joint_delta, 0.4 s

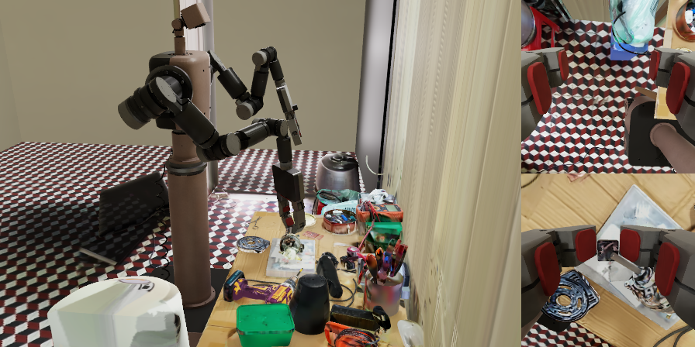R joints -55 113 -152 56 17 -85 -153, 436 -100 72, 12 8 -99, 58 -82 1, 19. L joints -128 -95 112 -127 -5 147 -27, 431 413 288, 32 -1 -95, -1 -100 0, 106. Camera 484 -1778 915, -10 93 -34, 99 10 0

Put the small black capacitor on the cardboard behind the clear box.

R476492515485443583515499
